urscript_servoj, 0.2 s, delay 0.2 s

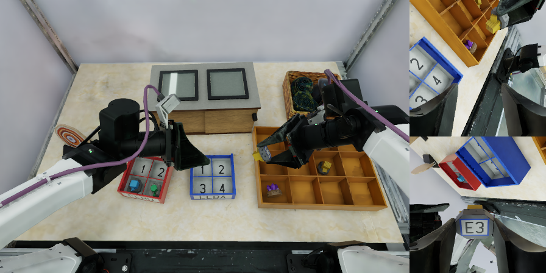R joints 7 76 61 -53 -35 60, 253 -149 185, 23 62 -75, -64 -48 -59, 42. L joints -30 74 44 5 42 -31, 236 18 201, 23 -92 -30, -58 -38 72, 53. Camera -5 -5 709, 50 2 -87, 0 -100 -2
servoj([0.1235, 1.3248, 1.0729, -0.9316, -0.6187, 1.0410]) # right
rq_move(132) # right
servoj([-0.5244, 1.2966, 0.7729, 0.0934, 0.7401, -0.5435]) # left
rq_move(99) # left

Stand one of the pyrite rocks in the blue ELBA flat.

servoj([0.0939, 1.2051, 0.8849, -0.6474, -1.0033, 1.3329]) # right
rq_move(164) # right
servoj([-0.6162, 1.5114, 0.7053, 0.8992, 0.8080, -0.8646]) # left
rq_move(96) # left
